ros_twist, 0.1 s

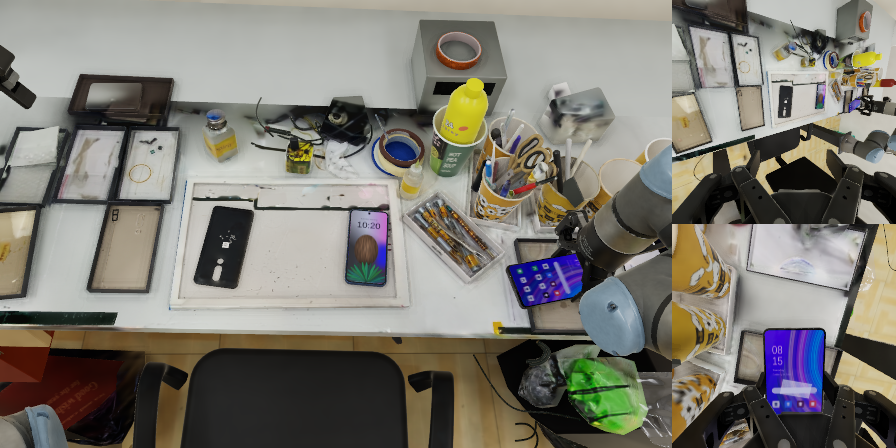R 344 -435 59, 2 2 -100, -98 -20 -3, 74. L 423 338 339, -12 -54 -83, -4 -84 55, 88. Camera -15 -19 856, 50 -5 -87, -2 -100 4

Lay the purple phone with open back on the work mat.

right_twist: {linear: {x: 0.048, y: 0.251, z: 0.078}, angular: {x: 0.63, y: -0.63, z: 0.03}}
right_gripper: {position: 0.034}
left_twist: {linear: {x: 0.067, y: -0.232, z: -0.111}, angular: {x: -0.74, y: 0.76, z: -0.27}}
left_gripper: {position: 0.088}
